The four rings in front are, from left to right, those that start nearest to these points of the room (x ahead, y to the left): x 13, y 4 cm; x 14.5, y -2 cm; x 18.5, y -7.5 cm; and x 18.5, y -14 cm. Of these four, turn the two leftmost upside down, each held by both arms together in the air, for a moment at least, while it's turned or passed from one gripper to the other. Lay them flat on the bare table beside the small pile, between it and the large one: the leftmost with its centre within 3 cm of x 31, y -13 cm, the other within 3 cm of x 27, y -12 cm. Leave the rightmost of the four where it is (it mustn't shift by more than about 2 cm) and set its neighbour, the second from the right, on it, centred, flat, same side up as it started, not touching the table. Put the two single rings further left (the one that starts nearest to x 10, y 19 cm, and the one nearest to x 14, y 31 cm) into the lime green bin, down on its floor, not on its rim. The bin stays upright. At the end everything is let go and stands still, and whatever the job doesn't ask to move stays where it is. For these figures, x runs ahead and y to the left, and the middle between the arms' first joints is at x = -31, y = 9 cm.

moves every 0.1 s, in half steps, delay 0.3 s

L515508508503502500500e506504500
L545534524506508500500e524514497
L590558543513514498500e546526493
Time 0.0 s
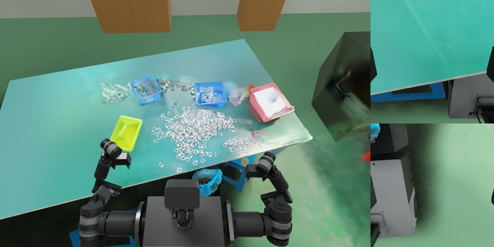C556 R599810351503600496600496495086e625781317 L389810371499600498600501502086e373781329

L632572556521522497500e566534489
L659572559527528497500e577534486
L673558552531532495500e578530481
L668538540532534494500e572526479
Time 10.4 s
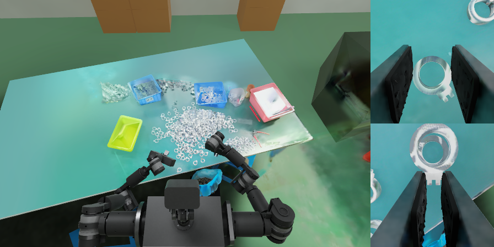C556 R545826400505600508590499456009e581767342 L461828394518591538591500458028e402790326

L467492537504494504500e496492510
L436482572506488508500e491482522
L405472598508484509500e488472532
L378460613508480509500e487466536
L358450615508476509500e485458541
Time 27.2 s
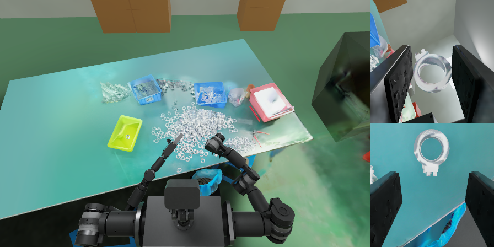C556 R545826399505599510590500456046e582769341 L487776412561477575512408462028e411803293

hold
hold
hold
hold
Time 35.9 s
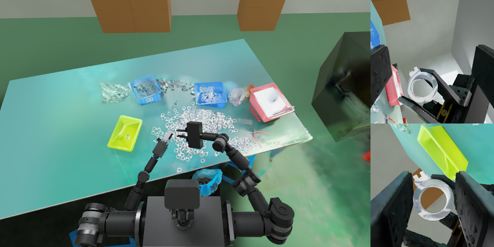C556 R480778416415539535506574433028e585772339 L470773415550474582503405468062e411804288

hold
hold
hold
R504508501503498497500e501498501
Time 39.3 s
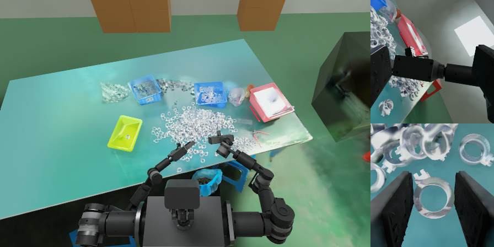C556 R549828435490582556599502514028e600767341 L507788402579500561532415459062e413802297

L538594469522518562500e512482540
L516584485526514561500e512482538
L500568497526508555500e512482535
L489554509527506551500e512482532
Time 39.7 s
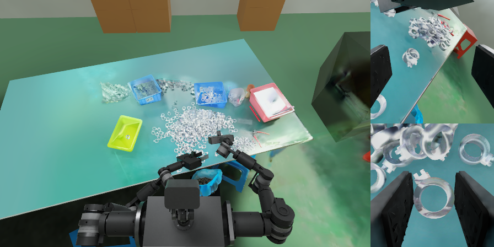C556 R549828435490582556599502514028e600767341 L525810391582533547557442442062e416799306

L484536518527502542500e511484526
L483520519522500533500e508486521
L485510516517500523500e505490515
L491504510509500514500e503494508
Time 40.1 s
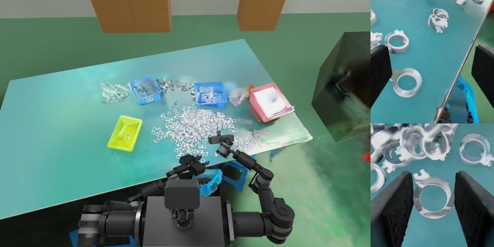C556 R549828435490582556599502514028e600767341 L524824391566555551569481430062e418795313

L496500504503500505500e503498503
hold
hold
hold
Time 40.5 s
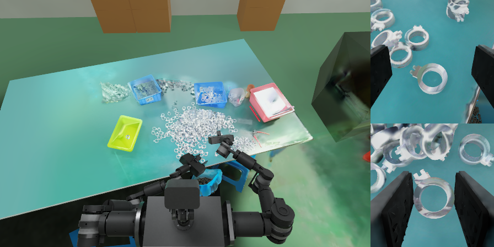C556 R549828435490582556599502514028e600767341 L522827393558558557571499430062e419793316

hold
R500506500 L500506500500500500481
R501510499 L503510500500500500481
R500508497 L503508500500500500494
R499506499 L501506499
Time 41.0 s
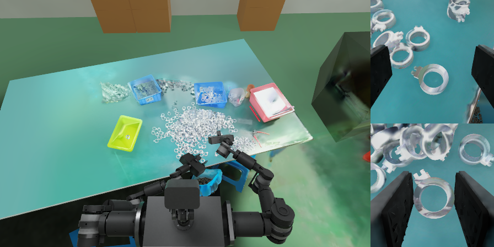C556 R549828435491582556599502514028e600767341 L522827394557559557571499430055e419793316

R500506500499500499500e486512495 L500508500e506506484
R500508500e484514494 L500508500e508506485
R497506497 L501504499
R499506499 L500504500
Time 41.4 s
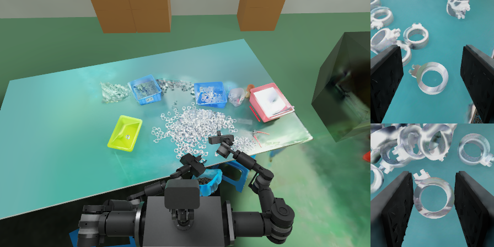C556 R549829436490582556599502514028e600767341 L522828394557558557571500429043e420793316

R500506500 L500506500
R500506500 L500506500
R500506500 L500504500
R499504499e490512494 L500504500
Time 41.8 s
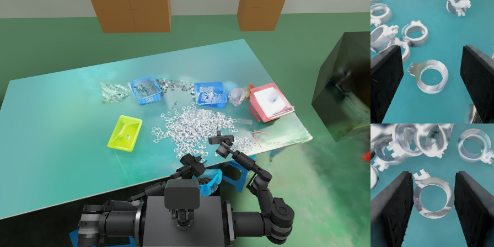C556 R549830436491583556599501514028e598769340 L522829393557558557571500429043e421794314

R499504499e488514492 L500504500
R499506499 L500506500
R500506500 L500506500
R500506500 L500504500
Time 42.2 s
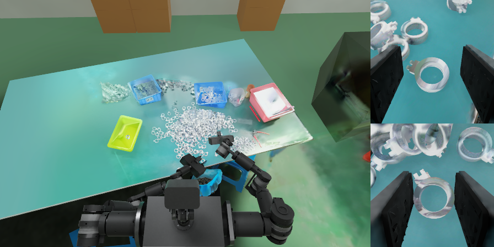C556 R549831436491582556599501514028e598770339 L522830394557558557571500429043e421794313

R500504500 L500504500
R500504500 L500504500
R500506500 L500504500
R499504499 L500504500
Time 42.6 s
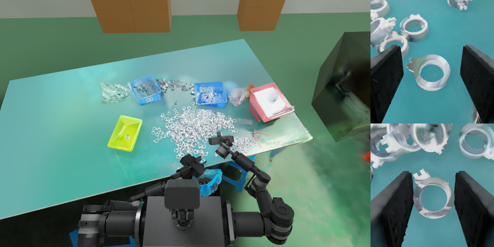C556 R550832436491583556599501513028e597771338 L522831394557558557571500429043e421794313

hold
Re493508496
Re493508496
hold
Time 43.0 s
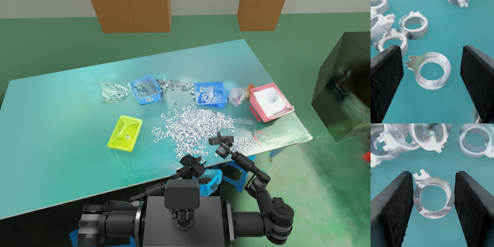C556 R550833436491583556599501513028e597772338 L522832394557558557571500429043e421794313

hold
hold
R501500501500500500514 L500500500500500500479
R500500500500500500511 L500500500500500500479
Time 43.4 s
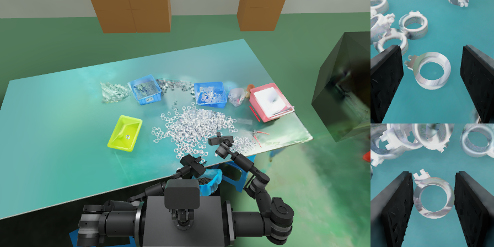C556 R549833436491582556599501514028e596772338 L522832394557558557571500429043e421794313

L500500500500500500493
L500500500500500500494
L500500500500500500494
L500500500500500500494
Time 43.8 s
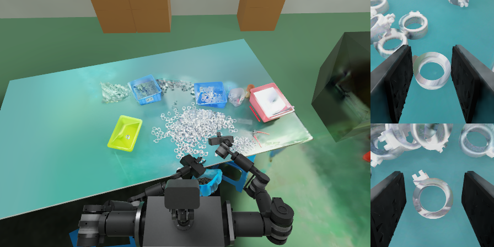C556 R549833436491582556599501514040e596773338 L522832394557558557571500429028e421794313

R500490500 L500488500500500500504
R500476500 L500476500
R500472500 L501472499
R501472501 L500472500
R501482501 L500484500
R500494500 L500496500
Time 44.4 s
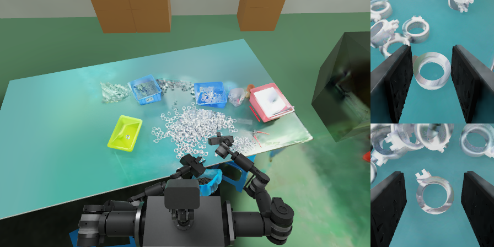C556 R549832435491583555599501514040e596772338 L522830394557559557571500430028e421794313

hold
hold
hold
L496490504495496490500e494504498
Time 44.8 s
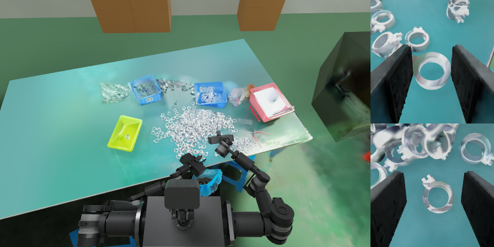C556 R548828435491583555599501514040e596771339 L522826394557558557571499430028e421794314

L486466519484484464500e478512491
L464430543471470437500e459518485
L432392568465462416500e448522480
L397360582466458403500e439524475
L366338587473460401500e438520474
L353342572483466410500e442516475
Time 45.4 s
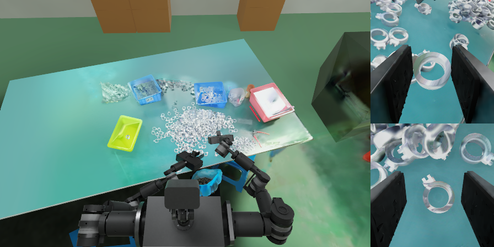C556 R548828435491583555599501514040e596771339 L517814400567545559574463444028e415797312

L365366549492476428500e453512477
L414418525496486459500e472506486
L466468508498496485500e490502496
L494496500
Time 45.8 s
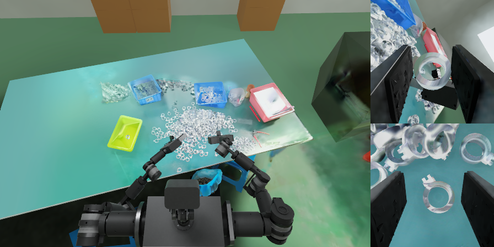C556 R548828435491583555599501514040e596771339 L488781417568508573539412472028e403801307

hold
hold
hold
R496500499498504506500e499498501
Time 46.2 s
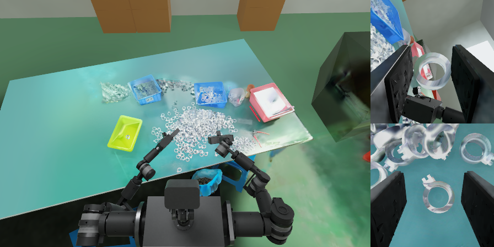C556 R548828435491583555599501514040e596771339 L481774419566500575529408474028e400801306

R480496496491512522500e493498502
R457490491483524541500e487500502
R434484484475536558500e480500504
R411476477466542571500e477502501
R392462471457544582500e473502503
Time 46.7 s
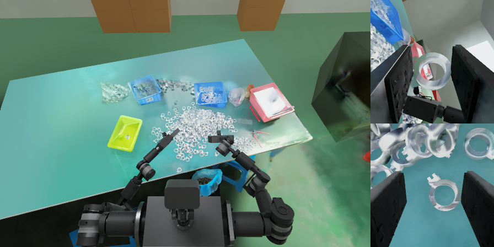C556 R547827434486584552599513506040e596771339 L481774419566500575529408474028e400801306

R378442466447546589500e469504502
R369422464439544593500e466504502
R372404464433538593500e467504500
R380392463432530589500e466506499
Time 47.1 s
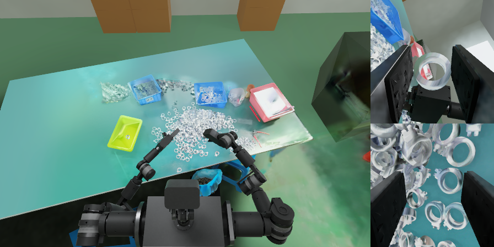C556 R526820429452579538572560464040e591772339 L481774419566500575529408474028e400801306

R396386466434522583500e467506498
R419390474439516572500e470506497
R441402479448510558500e473504497
R461422487462504546500e480502498
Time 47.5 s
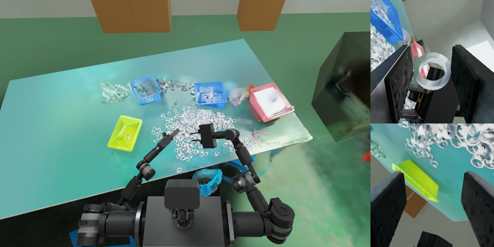C556 R500799421415548523511557419040e584772340 L481774419566500575529408474028e400801306

R478456494477502525500e489498501
R491484498492500509500e494500500
hold
hold
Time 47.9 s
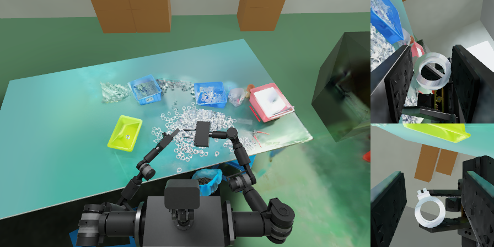C556 R488781417403518517487525404039e579773339 L481774419566500575529408474028e400801306

hold
hold
R497496500
R493492502
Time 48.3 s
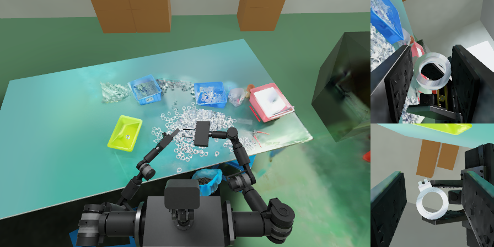C556 R488779417403515517487522403039e578773339 L481774419566500575529408474028e400801306

R492492500
R492492500
R492496500
R494498500e512492505
R494498500e514492505
R493498499
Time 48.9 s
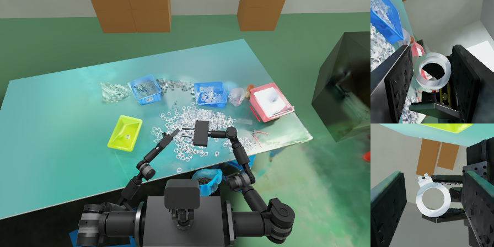C556 R486778417403515517487522403039e578772339 L481774419566500575529408474028e400801306

hold
R497498500
R496498499
R496498499
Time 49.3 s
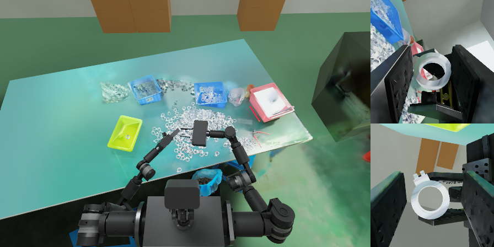C556 R484777417402515516487522403039e578771340 L481774419566500575529408474028e400801306

R496498502
R496500502e510492506
R497500500e513492506
R499498501
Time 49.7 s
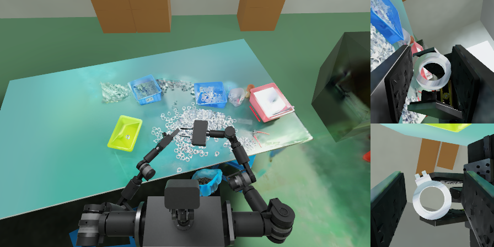C556 R484777417403515517487522403039e578771340 L481774419566500575529408474028e400801306

hold
R497498500
hold
hold
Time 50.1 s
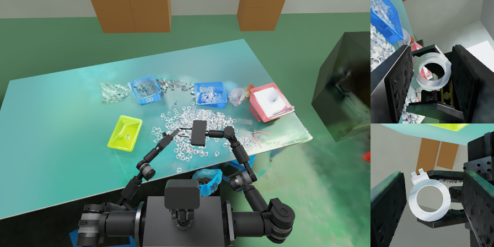C556 R482776417402515516487522403039e580770341 L481774419566500575529408474028e400801306

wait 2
R500500500499500499483
R500500500499500499483
R499500499500500500494
R500500500500500500494
R501500501500500500494
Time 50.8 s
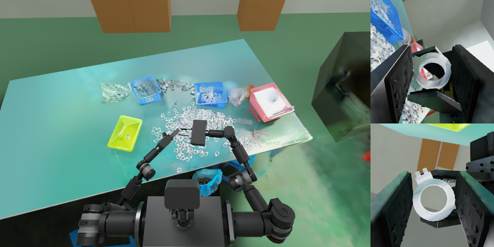C556 R482776418403515517487522403029e580769341 L481774419566500575528408475028e400801306

R500500500500500500504
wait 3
L500500500500500500534
L500500500500498500534
L500500500500500500514
hold
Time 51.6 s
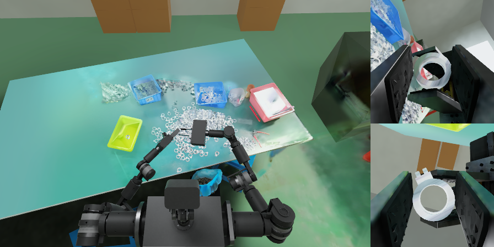C556 R482776417403515517487522403029e580769341 L481774419566500575528408475038e400801306

hold
hold
L494496500
L489496501
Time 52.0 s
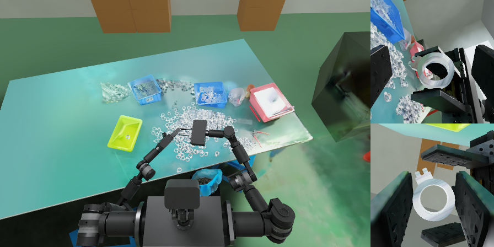C556 R482776417403515517487522403029e580769341 L481774419566500575529408475061e400801305

L486496501
L486494501
L486494501
L492496500
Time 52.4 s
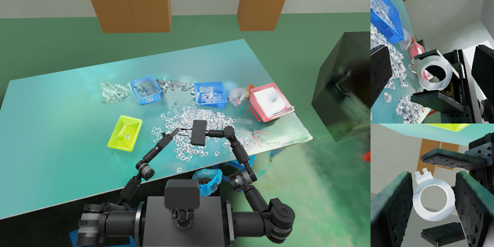C556 R482776417403515517487522403029e580769341 L479774419566500575529408475061e399801306

L489490501
L483482501
L489488501e478496510
L489488501e477494511
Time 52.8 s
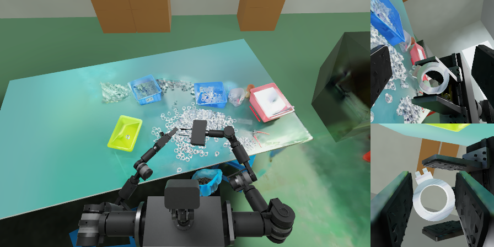C556 R482776417403515517487522403029e580769341 L477773419566500575529408475061e396801306

L483484501
L490490502
hold
hold
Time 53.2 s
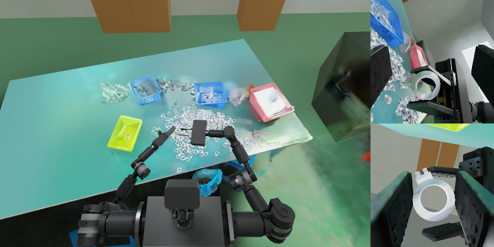C556 R482776417403515517487522403029e580769341 L473769419566500575529408475061e392800308

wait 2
R504512498505498494500e503500500
R515542495523494475500e510498501
R535580494543488452500e519496503
R559616497558480431500e526494504
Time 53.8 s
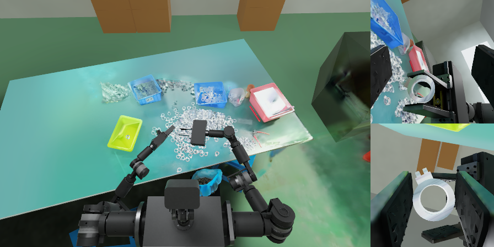C556 R482776417403515517487522403029e580769341 L473768419566500575529408474061e391800309

R589632502567470415500e531492504
R622640510572462404500e533492502
R644628519571456400500e535496499
R657608525565450397500e534494501
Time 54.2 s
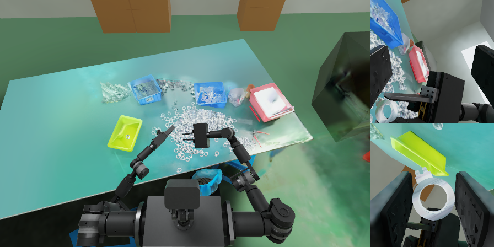C556 R492796416414549516516556419029e584768342 L473768419566500575529408474061e391800309

R657580528554448401500e531494501
R640552526543452410500e527496500
R616530520534458426500e524500497
R583516515522468445500e520502496
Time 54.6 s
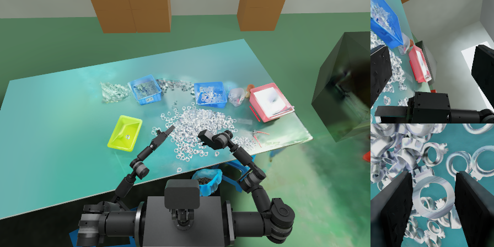C556 R523821421461587530582548469029e591767342 L473768419566500575529408474061e391800309

R549508508514482467500e510498498
R516500503505494488500e506500500
hold
hold
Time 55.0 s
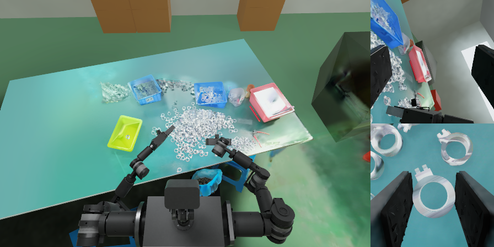C556 R545828425496589545600504502029e595766342 L473768419566500575529408474061e391800309

hold
hold
L504506498499500501500e505502497
L517526493496502510500e510502498
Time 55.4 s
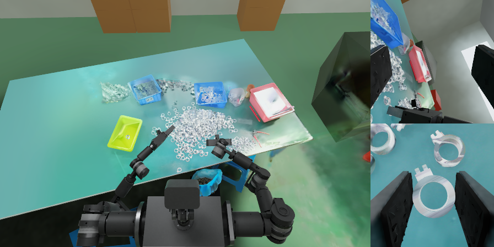C556 R546828425498589546600501504029e596766342 L473768419566500575529408474061e391800309

L532550485494504522500e514500502
L544570478493508532500e517500505
L552586466492512539500e523500507
L553598456490514545500e527498505
L549606448490516550500e532498509
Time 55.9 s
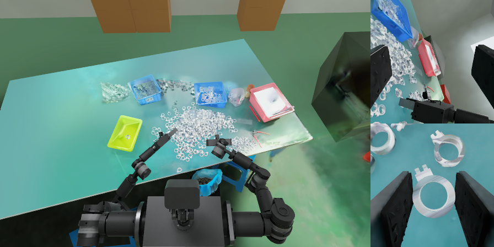C556 R546828425498589546600501504029e596766342 L477776417567510573539411477061e393800309

L539606441492518554500e533496508
L527604433493520558500e535494509
L517594430495522560500e537494509
L505582432495524557500e537492509
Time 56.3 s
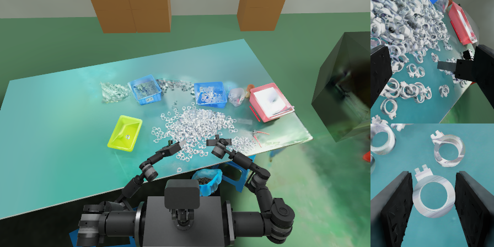C556 R546828425498589546600501504029e596766342 L488798407566540564566428477061e399799311

L492570434496524555500e536492508
L481556437497520554500e533492508
L476540446498518547500e529492507
L475528456499518540500e526492504
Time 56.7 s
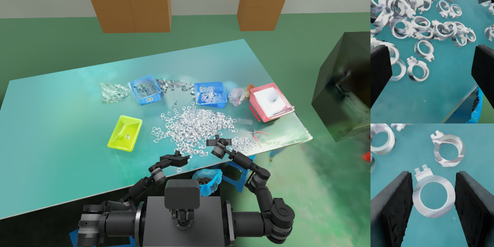C556 R546828425498589546600501504029e596766342 L490818392551569552586462465061e407798312

L477520466498514533500e521494503
L482510476498508523500e517494505
L489504488499504513500e507498501
L496502496500502506500e503498500
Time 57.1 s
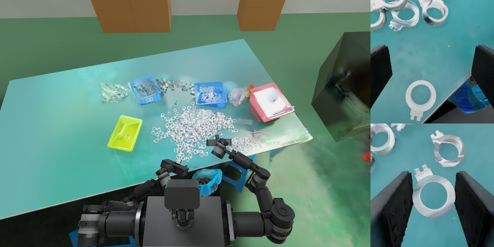C556 R546828425498589546600501504029e596766342 L485827381531584545588492453061e412797313

hold
hold
hold
hold
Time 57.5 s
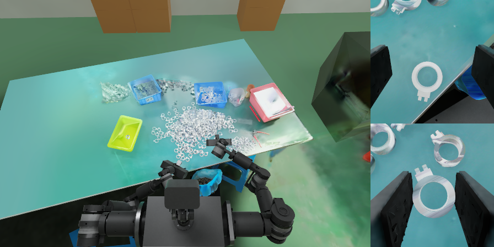C556 R546828425498589546600501504029e596766342 L483828378525586544587499451061e415796314

R501506499499494499500 L497504497500506500483
R500508497499490499500 L494508498500508500483
R499508499497492500500 L494508498500508500495
R501508499497492500500 L496508499500508500500
R500506497500492500500e495516490 L496508499
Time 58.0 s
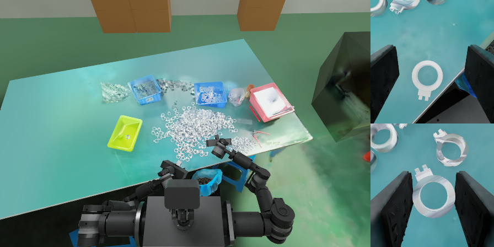C556 R546828424497589546600500506029e596766342 L483828378526586543586500449050e414796314

R499506499500494500500e492518491 L496506499500504500500
R503506500 L499506499
R500506500 L500506500
R500506500 L500506500
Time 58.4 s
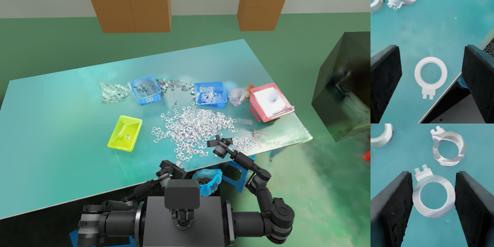C556 R547830425495589545599499512029e597768341 L482830378528586542583500444046e411797314

R500506500 L500504500
R500506500 L500504500
R500504500e490514494 L500506500e506504487
R499504499e488514492 L500506500e506504487
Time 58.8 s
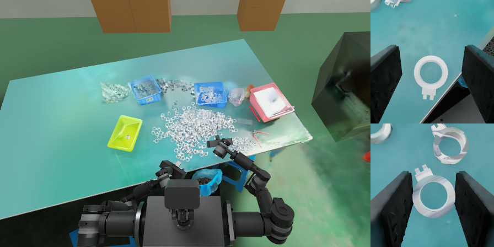C556 R547831424494589544599500513029e596769340 L482831378529586542582500443046e410797314

R499506499 L501504499
R500506500 L500504500
R500504500 L500504500
R500504500 L500504500
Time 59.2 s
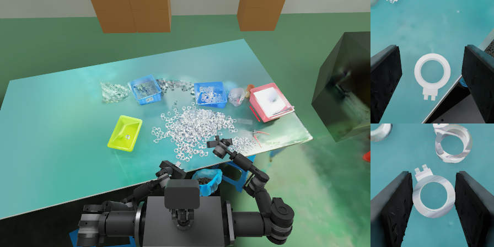C556 R547832424494589544599500513029e595771339 L482832378529586542582500443046e411798312

R500506500 L500504500
R500506500 L500504500
Re490510494 L500504500
Re490510494
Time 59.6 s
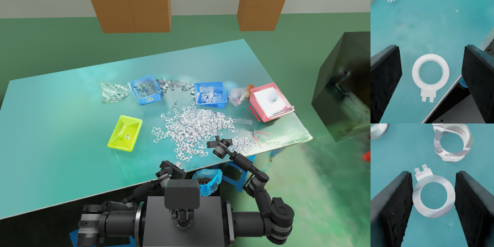C556 R547833424494589544599500513029e595771339 L482832378529586542582500443046e411798312

hold
hold
hold
R500500500500498500514 L500500500500502500476
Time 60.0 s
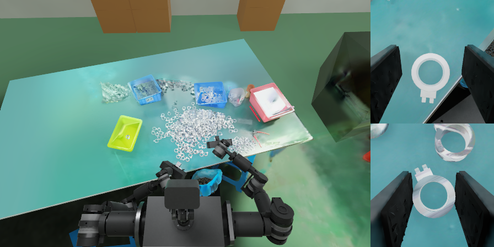C556 R547834425494589544599500513029e594773338 L482833378529586542582500443046e410798312

R500500500500498500511 L500500500500502500476
L500500500500500500492
L500500500500500500494
L500500500500500500494
